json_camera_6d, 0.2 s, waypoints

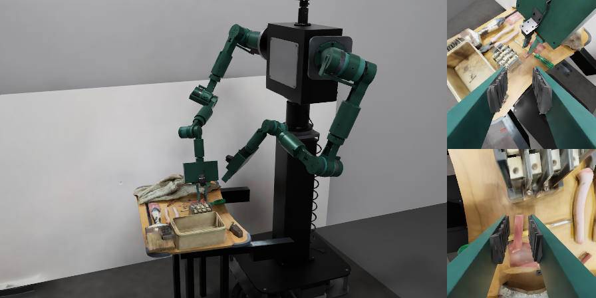R -94 219 2032, 6 100 5, -98 7 -20, 24. L 16 117 1908, -51 69 51, 42 -32 85, 32. Camera 966, 0 -94 -34
{"right": {"position": [-0.094, 0.219, 2.032], "rotation": [0.198, 0.035, -0.980, -0.978, 0.072, -0.195], "gripper": 0.024}, "left": {"position": [0.016, 0.117, 1.908], "rotation": [-0.749, -0.651, 0.122, 0.416, -0.319, 0.851], "gripper": 0.032}}

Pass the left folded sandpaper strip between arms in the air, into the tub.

{"right": {"position": [-0.093, 0.222, 2.033], "rotation": [0.203, 0.040, -0.978, -0.977, 0.072, -0.200], "gripper": 0.022}, "left": {"position": [0.015, 0.116, 1.908], "rotation": [-0.749, -0.651, 0.122, 0.417, -0.320, 0.851], "gripper": 0.032}}
